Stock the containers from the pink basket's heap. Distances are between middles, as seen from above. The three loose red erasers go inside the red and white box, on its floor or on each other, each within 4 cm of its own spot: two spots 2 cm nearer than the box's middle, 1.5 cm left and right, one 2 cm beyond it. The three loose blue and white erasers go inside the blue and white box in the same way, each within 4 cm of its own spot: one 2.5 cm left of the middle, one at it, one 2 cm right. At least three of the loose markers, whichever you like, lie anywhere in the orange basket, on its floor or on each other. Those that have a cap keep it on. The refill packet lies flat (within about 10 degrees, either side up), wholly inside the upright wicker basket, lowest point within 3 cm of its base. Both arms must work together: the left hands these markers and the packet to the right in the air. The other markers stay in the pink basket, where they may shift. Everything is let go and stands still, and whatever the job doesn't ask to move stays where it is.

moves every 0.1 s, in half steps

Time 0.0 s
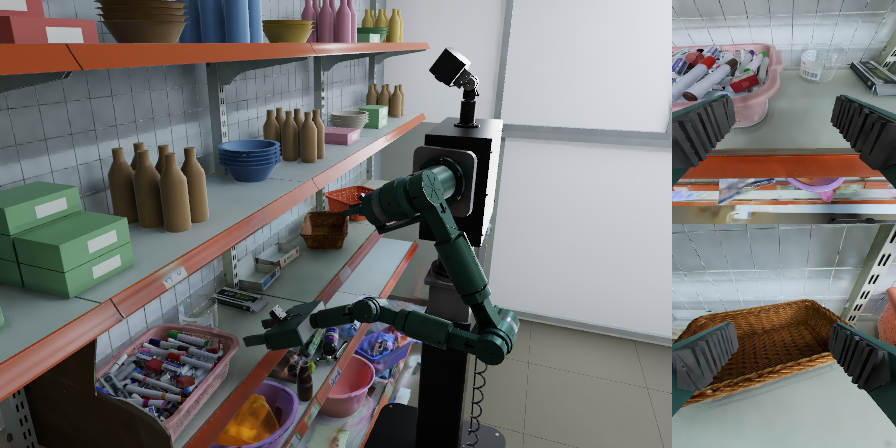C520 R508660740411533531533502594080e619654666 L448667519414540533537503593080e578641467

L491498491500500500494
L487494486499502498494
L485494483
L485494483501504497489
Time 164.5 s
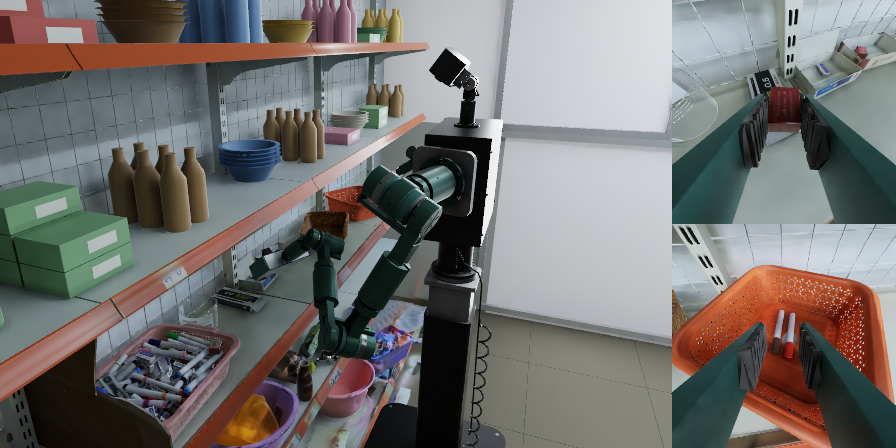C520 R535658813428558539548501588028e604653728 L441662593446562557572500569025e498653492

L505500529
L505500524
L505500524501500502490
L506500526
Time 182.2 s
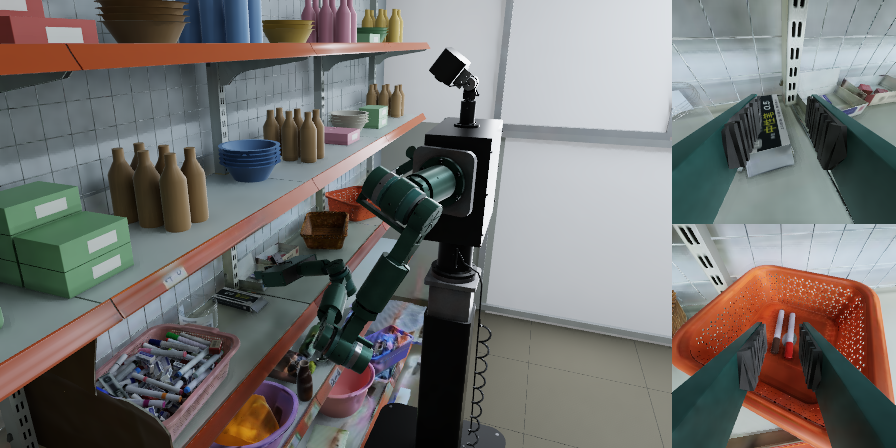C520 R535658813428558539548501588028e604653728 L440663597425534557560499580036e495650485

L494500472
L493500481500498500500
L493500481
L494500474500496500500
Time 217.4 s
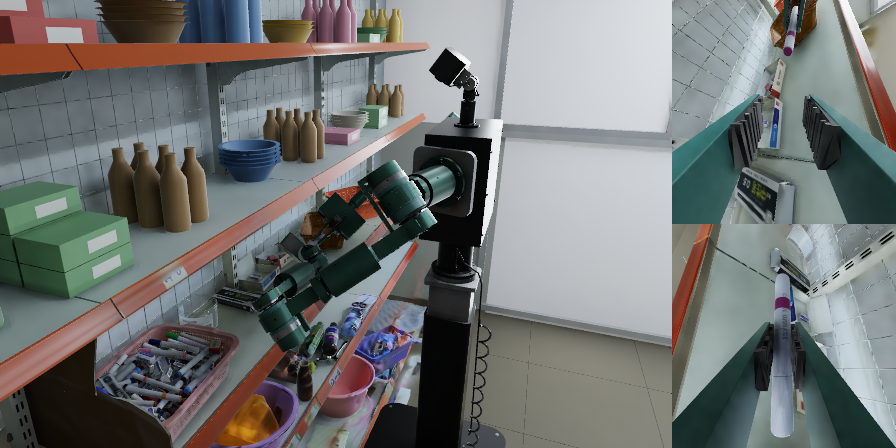C520 R480660655431557456428438533015e579650727 L469657612481545587575564484032e465624478

R506500526497506499490 L494500483498486501500
R507500525496506497490 L493502481498486501500
R508500527 L493502481497486499500
R506500528497504499490 L492502482497486499500
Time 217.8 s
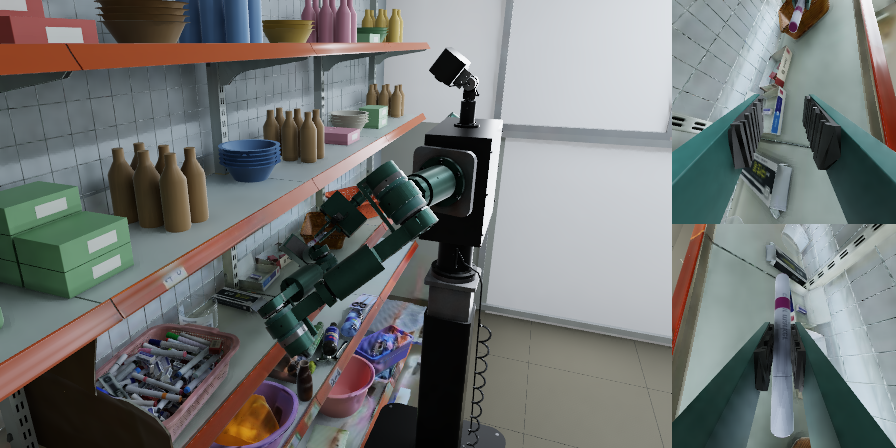C520 R481660660430557457429440537015e583650730 L467658608472546584576564491032e468628477

R508500527497506499490e522506501 L491500480500486500500e525526497
R507502525497506499490e521508497 L493500481500486500500e527528496
R507502525496504497490 L495502480497486499500
R507500525496504497490 L493502479497484499500
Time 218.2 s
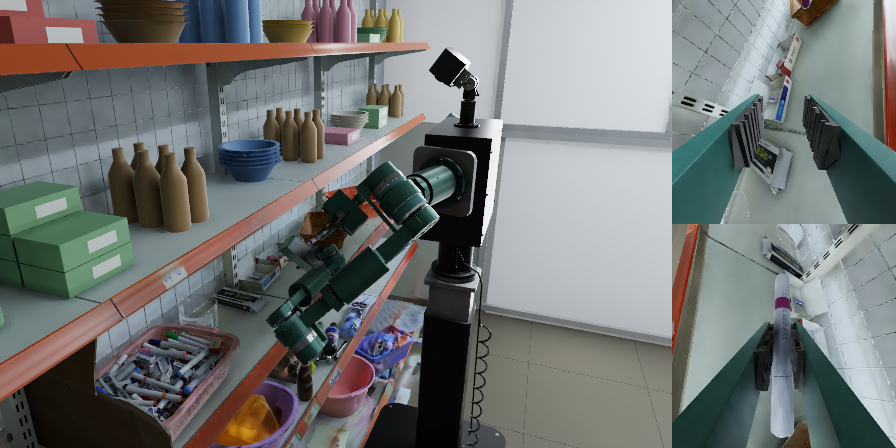C520 R483660666429557459430442541015e587650732 L465657604463547580577564499032e473632477

R508500527497506499490 L491500480499484498500
R508500527497506499490 L493502479499486498500
R507500525498504496490 L493502479497486499500e527524501
R507500525498504496490e516506497 L492500477497486499500e529526502
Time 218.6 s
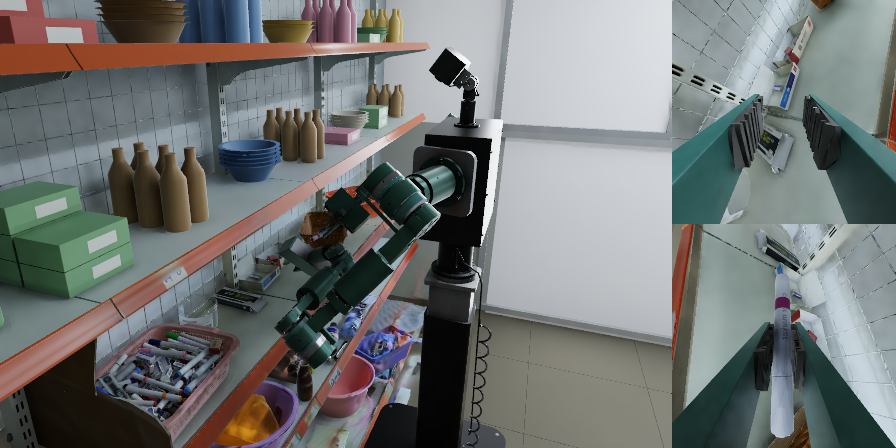C520 R485660672428557460430444544015e590650735 L463657599454548575578563507032e477636478

R506500528497506499490e522508494 L492502477499486498500
R507500525496506500490 L492502477497486499500
R508500527497504499490 L492500477497486499500
R507500525496504497490 L492500477499486498500
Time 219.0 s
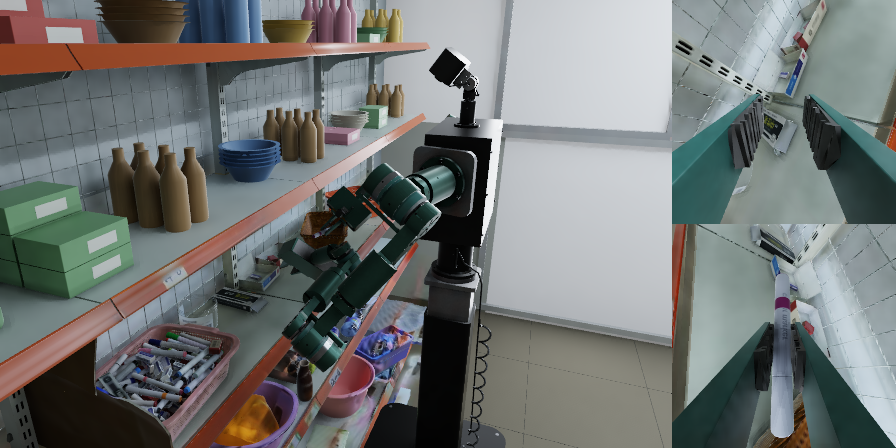C520 R486660678427557462432445548015e594651735 L461658594447550569577562514032e480640478

R507500525496506497490 L492502477499486498500e532524503
R508500527497506499490e519504498 L491502476499486498500e535526504
R508500527497506499490e521504497 L492502473499484498500
R508502527496506497490 L490502474497484499500
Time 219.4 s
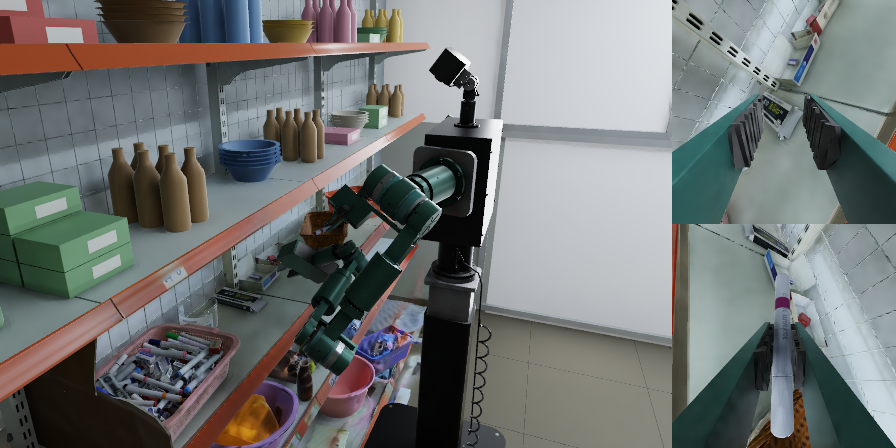C520 R488659683426557464433447552015e598651736 L459658589440551561575562523032e486644479

R507502525 L492502477499486498500
R507500525497504499490 L492500477499488498500
R507500525497506499490e519502498 L490500474498488496500e529518504
R508500527497506499490e518504496 L490502474498486496500e534522506
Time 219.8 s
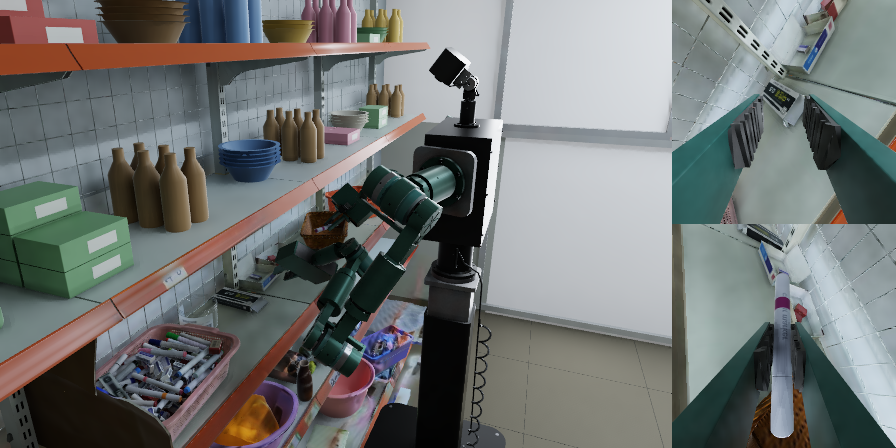C520 R489659689425557465435449556015e602650738 L457658583435553555574561530032e490646480

R507500525496506497490 L493504475498486496500
R507500525496506497490 L492500477499488498500
R507500525 L491500476497488499500
R508500527497506499490 L490502474497486499500e528516507
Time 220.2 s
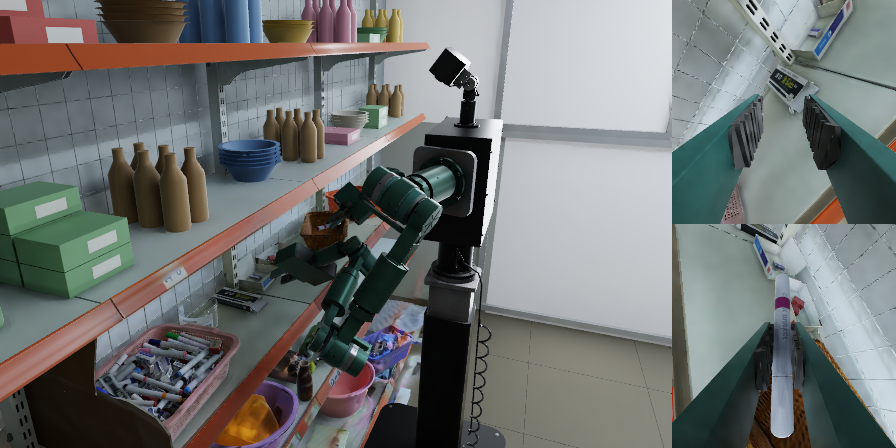C520 R491660694425557467436451560015e605650740 L455658578430554547571560536032e493649482

R508500527497506499490e519502498 L490500474499486498500e534518506
R510500526497506499490 L493502475500488496500
R509500524496506497490 L491502476498488496500
R507500525497506499490 L491502476499488498500
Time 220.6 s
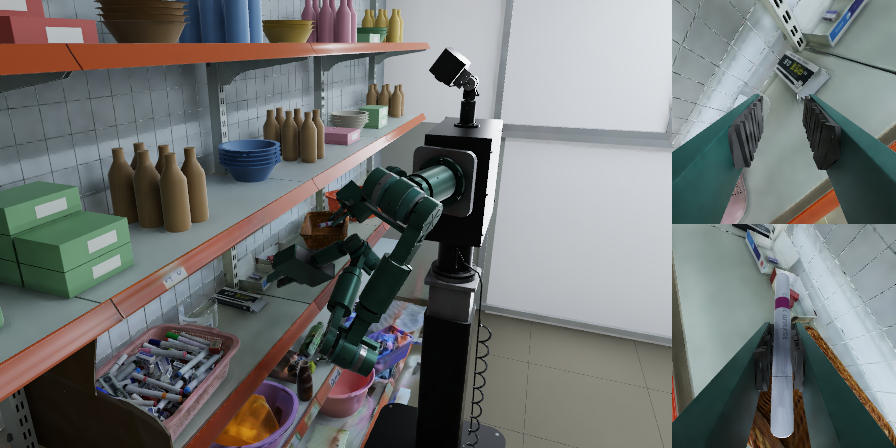C520 R493659700424557469439453563015e609649740 L453658572427556540569559542032e498651483

R508500527497506499490 L491500476499488498500e524512504
R508500527496506497490 L490500474498488496500e528512507
R508500527497506499490e516502497 L493502475500488496500
R507500525497506499490e516504492 L491502476499488498500
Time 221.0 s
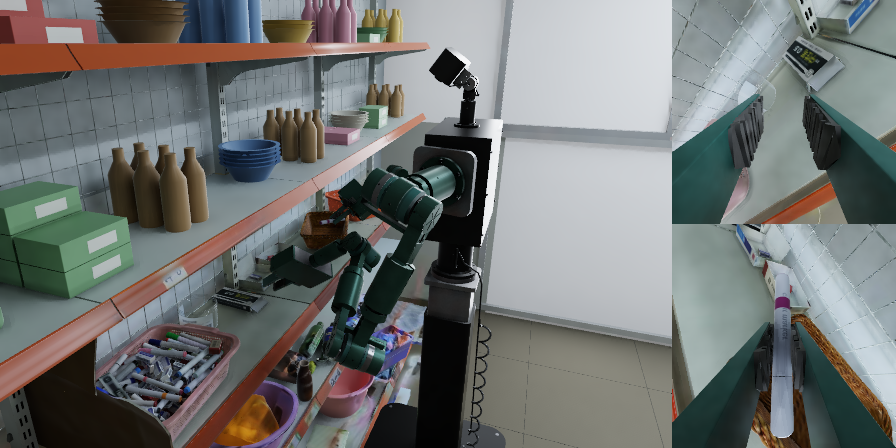C520 R494659706423557472442455567015e612649741 L451658567425558533566558548032e502653484

R508500523496506497490 L491500476499488498500
R509500524497506499490 L490500474499490498500
R510500526497506499490 L490502474499490498500e524510504
R508500527497506499490 L490502474498488496500e528512509
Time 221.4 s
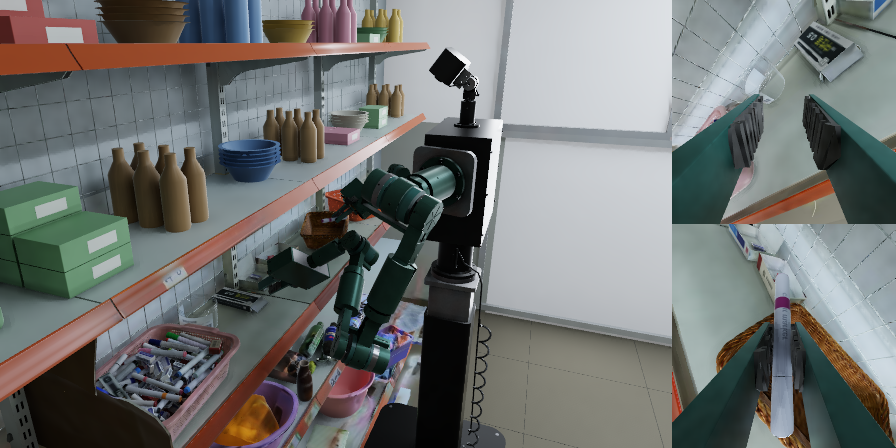C520 R496659712423558474444457571015e615648742 L448658561424559526562557554032e504654485

R507500525497506499490 L493502477500488496500
R509500524496506500490e514504491 L492500477501490497500
R510500526496506500490e515504489 L491500476499492498500
R509502524496508497490 L490502474499490498500
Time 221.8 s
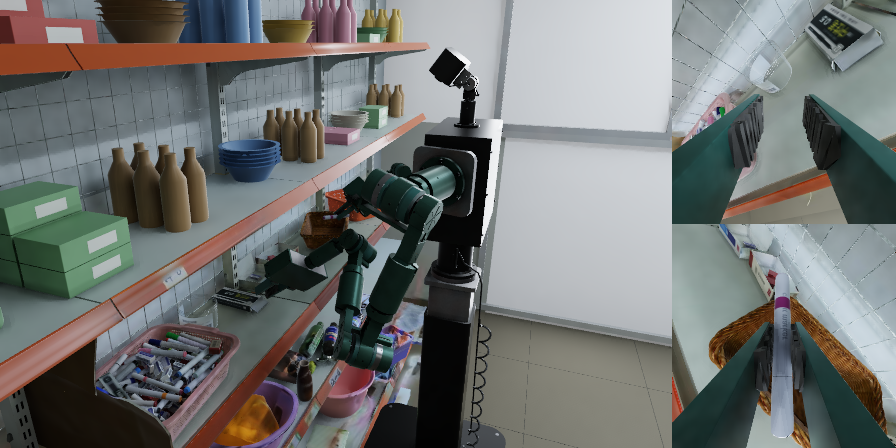C520 R498659717421557476448459575015e619648741 L447659556423561520559556558032e506655486

R509500524496508497490 L490502474501490497500e520506504
R510500526497506499490 L490500474500490496500e523508507
R508500527497506499490 L493502475500490496500
R508500527497506499490 L491500476499490498500
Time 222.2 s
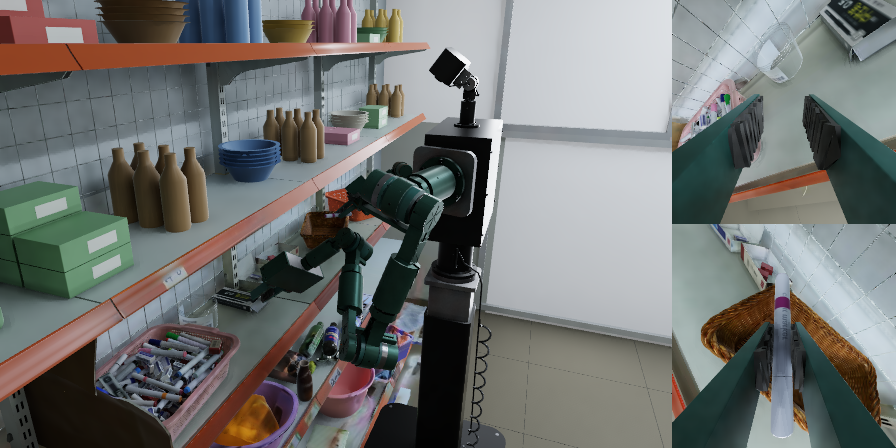C520 R500659723421558479451461578015e621647742 L445659550424563514556554563032e509656486

R507500519497506499490e507504490 L493500481499494498500
R508500518497506499490e507508486 L493502481501494497500
R508500523497506499490 L491502476501492497500e515504504
R509500524497506499490 L490500474499492498500e518506505
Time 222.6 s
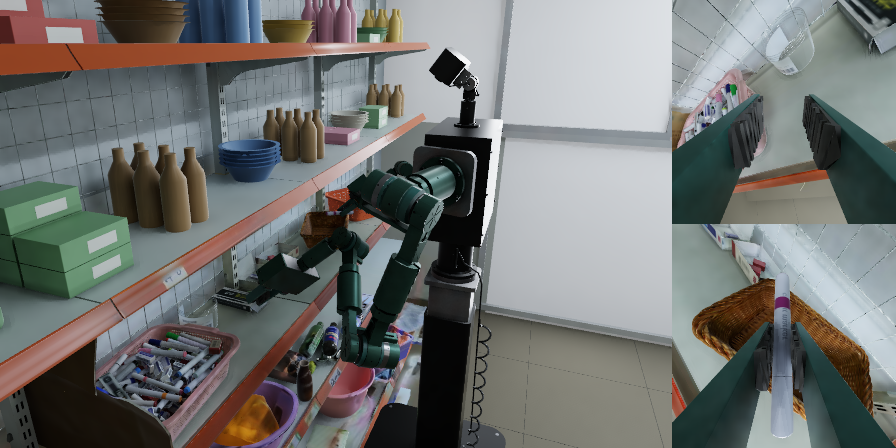C520 R501658727420557481454463581015e623647741 L443659545424564509553553566032e510656486

R510500526497508499490 L493502475501492497500
R510500526497508499490 L491500476501492497500
R510500526497508499490 L490500474498492496500
R508500527496508500490e506506489 L490502474500492496500
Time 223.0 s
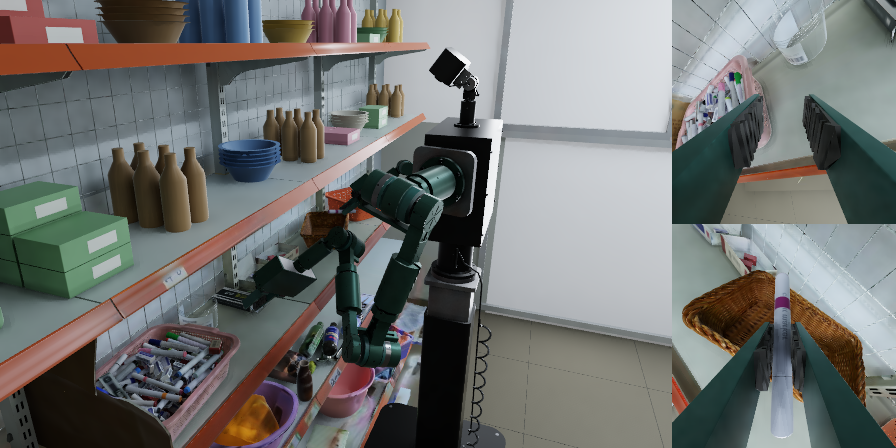C520 R503658733420557485459465584015e626647741 L441660539425566505550552569032e511657486

R506500517e501508484 L494500483501494497500e511504506
R508500516497506499490 L494500483500494500500e514504507
R510500522497508499490 L492502477501494497500
R510500526497508499490 L490502474501494497500
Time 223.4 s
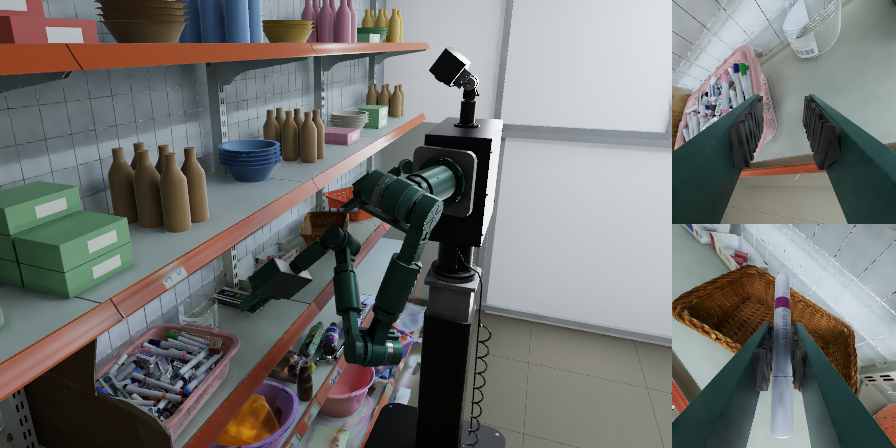C520 R505658738419558487463467587015e627647739 L439659535426567502548550572032e512657487

R510500526497508499490 L490500474501494497500
R510500526497506499490 L490500474501494497500
R510500526496506500490e501506488 L491500476501494497500e509504505
R510500526496508500490e499510483 L491502476501494497500e511504508
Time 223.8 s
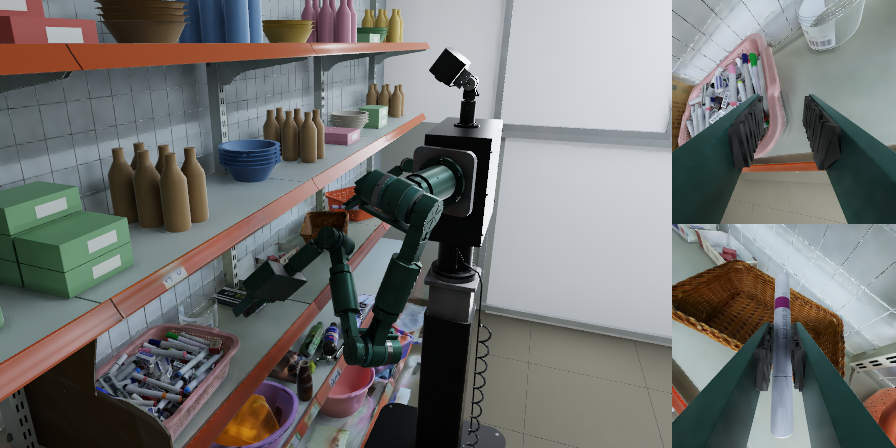C520 R507658744419557491468469590015e628648738 L437659529427569499545549575032e512657486

R506502517497506499490 L494502483501494497500
R507500519497506499490 L493500481
R509500524497508499490 L490500478499496498500
R510500526497508499490 L490500474501494497500
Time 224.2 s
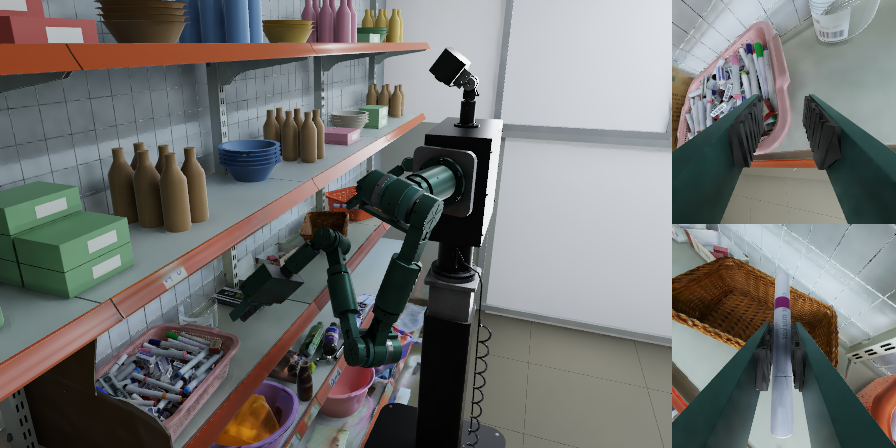C520 R509658748418558494473471592015e629648737 L436660524429570496543548577032e512657485

R510500526496508500490 L490502474
R510500526496508500490e495508485 L490502474499496498500e506502499
R512500525497508499490e492510482 L493500475501494497500e505502506
R509500524497508499490 L492500477503494496500
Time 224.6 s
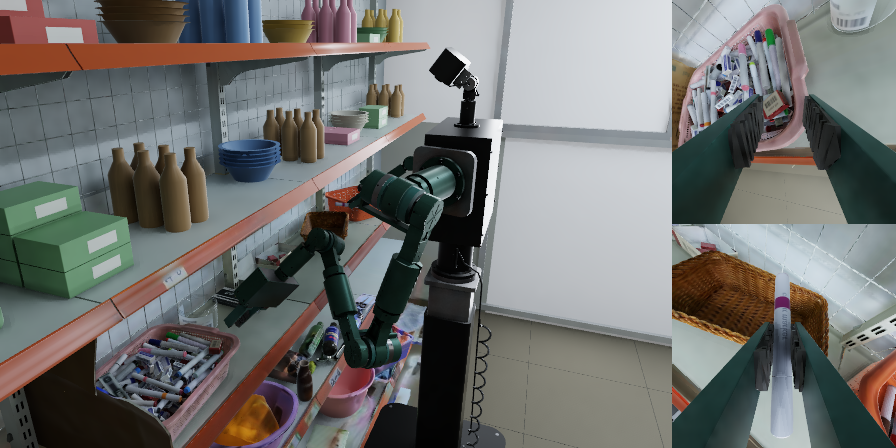C520 R511658754419558497478474594015e629649735 L434660519430572494541546579032e512657484

R506500517497506499490 L492502482
R508500516497506499490 L492500482
R509500524497508499490 L492500477499498498500
R510500526496508500490e494508487 L490500474e501500497
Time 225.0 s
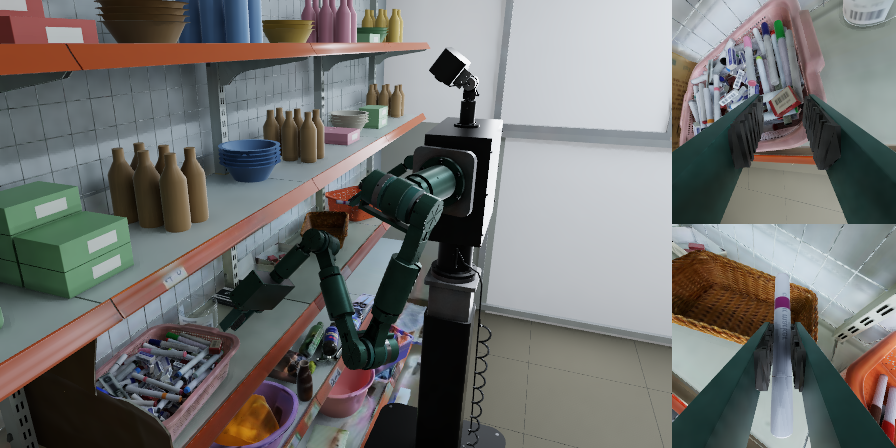C520 R513658759419558500483476596015e629649735 L432660514432573493540546579032e512656482

R510500526496508502490e492510484 L490500474501498497500
R509500524498508501490 L491502476
R510500526497508499490 L491500476502498499500
R512500525496510500490 L490500474501498497500
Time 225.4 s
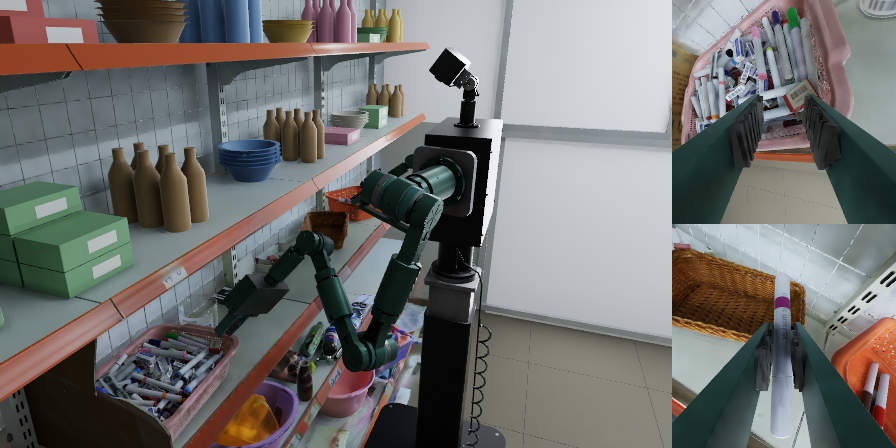C520 R515658764419558504489478597015e629650733 L430660508433574492540544581032e512656480

R508498518497506499490e488508488 L492500484
R507500519497506499490e484508490 L492500484502498499500
R507498523496508502490 L491500476
R510500526498508501490 L490500474501500497500
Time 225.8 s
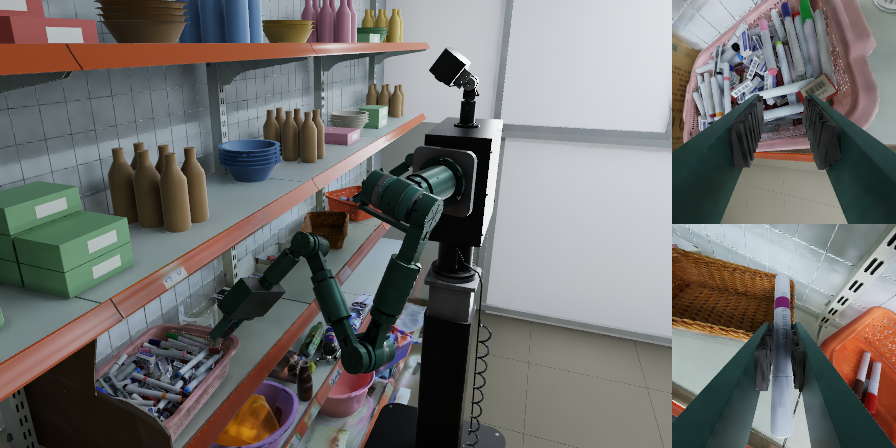C520 R517658769419559507494480598015e627651732 L428660504434575492539543581032e511656477

R510498526497508499490 L491502476e499500494
R512500525496508500490e485506492 L491502476502500499500e504500494
R510500526496510502490e482510486 L491500476
R509500524496510500490 L490500474501500497500
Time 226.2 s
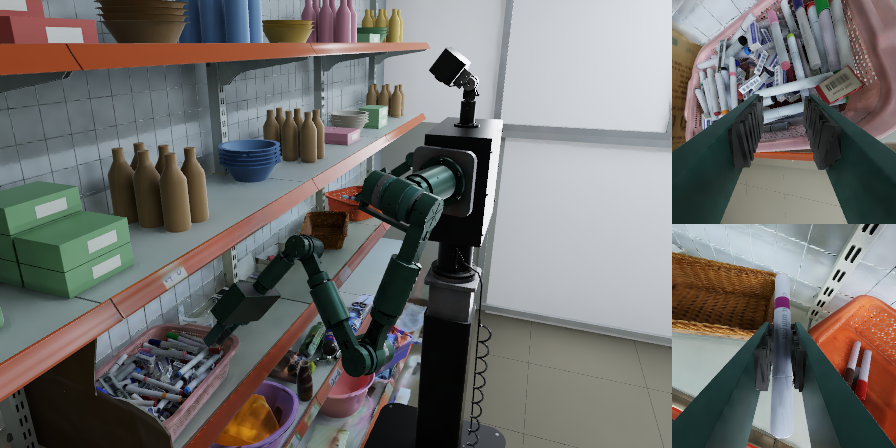C520 R519658775420559511501483599015e626651731 L426660498435576493540541582032e511655475

R506498517497506499490 L492500482
R507498519498506501490 L492500484
R511500524498508501490e482508491 L492500477502502499500
R512500525497508499490e477508489 L490500474
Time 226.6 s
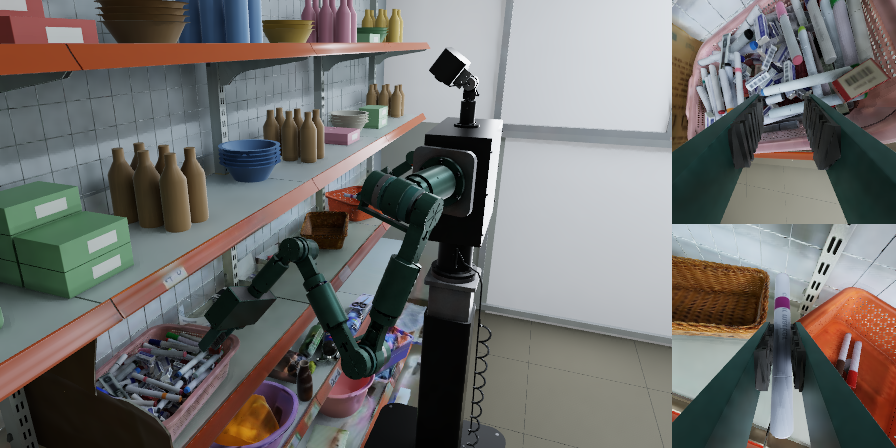C520 R521658779421559514507485599015e624652730 L424660494436577494541540582032e511654471

R509500524496508500490 L488500475501502497500
R510498526496508502490 L491500476
R510500526496510502490 L490500474502504499500
R510500526497510499490e480506494 L490502474
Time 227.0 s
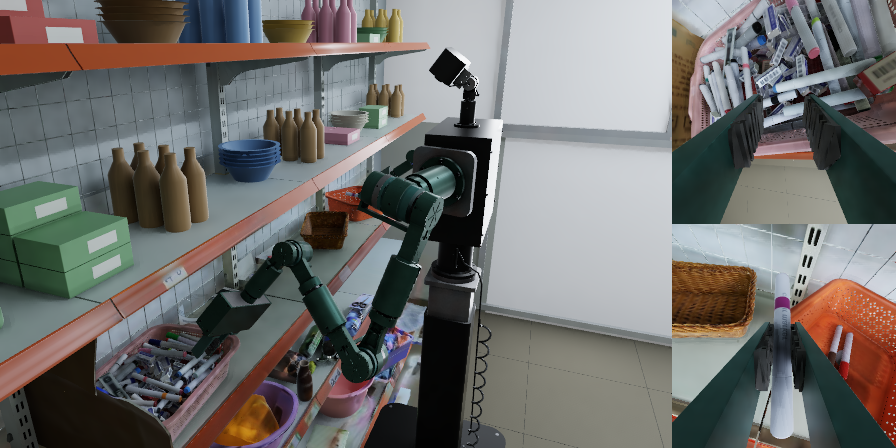C520 R523658785422559518513487598015e622652730 L422661488437578497543539582032e511653467

R506500517e476506491 L492500482
R506498517498506501490 L492500484501504497505
R509498524496508502490 L492500477501506497505
R510500526496508502490 L490500474502504499500
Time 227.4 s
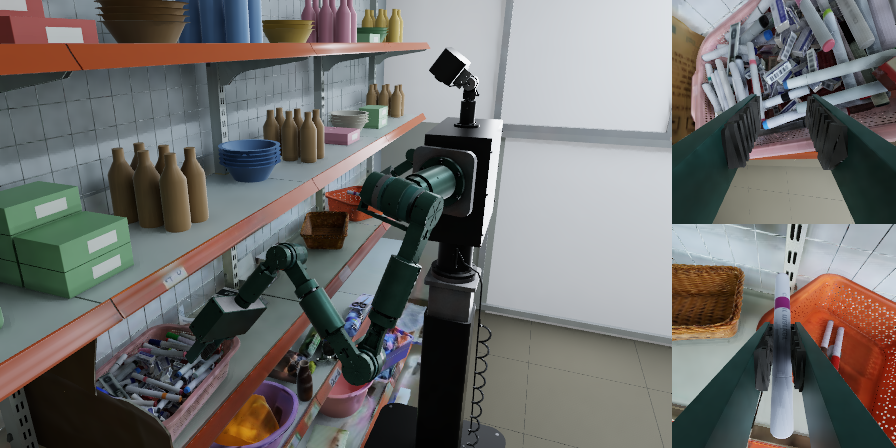C520 R525658790422560521518489598015e619653729 L421661484438578499546537581036e511651463

R512500525496510502490e478504495 L491500476502504499500
R512500525496510502490e472504493 L489500476502506499500
R509498524496508500490 L488500475
R510498526497508499490 L490500474502504499500
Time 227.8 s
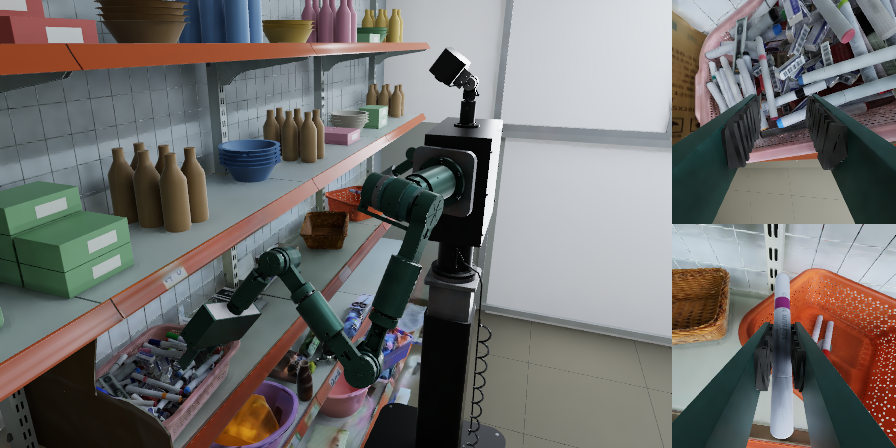C520 R528658795424560525525492597015e615653729 L419661478439579502549536580036e512649459

R507500519498506501490 L494500483
R506500517498506501490e475504494 L494500483500506500500
R509498524498508501490e469502495 L490500478502510499500
R509498524496510502490 L488500475502510499500
